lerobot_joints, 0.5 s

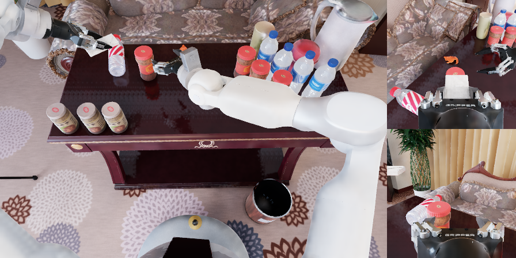R joints 37 72 -82 82 109 -1 23, 724 144 150, 76 55 -34, 59 -81 2, 88. L joints 109 51 -49 -57 -102 13 59, 683 317 233, 47 -56 -68, -77 -64 0, 50. Camera 74 -1 764, 49 3 -87, 5 -100 0
{"right_j1.pos": 37.3, "right_j2.pos": 72.2, "right_j3.pos": -81.7, "right_j4.pos": 81.8, "right_j5.pos": 109.5, "right_j6.pos": -0.8, "right_j7.pos": 23.0, "right_grip.pos": 85, "left_j1.pos": 109.5, "left_j2.pos": 51.1, "left_j3.pos": -48.6, "left_j4.pos": -57.4, "left_j5.pos": -102.4, "left_j6.pos": 12.7, "left_j7.pos": 58.7, "left_grip.pos": 48}

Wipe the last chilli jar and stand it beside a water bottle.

{"right_j1.pos": 35.8, "right_j2.pos": 76.8, "right_j3.pos": -80.6, "right_j4.pos": 77.9, "right_j5.pos": 109.3, "right_j6.pos": -1.4, "right_j7.pos": 20.7, "right_grip.pos": 86, "left_j1.pos": 109.5, "left_j2.pos": 51.1, "left_j3.pos": -48.6, "left_j4.pos": -57.4, "left_j5.pos": -102.4, "left_j6.pos": 12.7, "left_j7.pos": 58.7, "left_grip.pos": 6}
